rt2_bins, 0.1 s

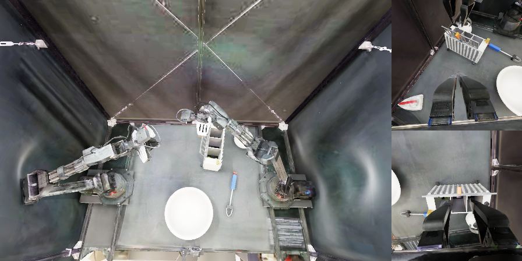R 251 -18 280, 1 13 -99, 99 -14 -1, 33. L 159 186 322, 40 -72 -57, -88 -48 -1, 0. Camera -166 17 1135, 44 0 -90, 2 -100 1

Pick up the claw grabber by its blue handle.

0 126 128 128 128 129 125 136 128 128 128 128 128 128 255
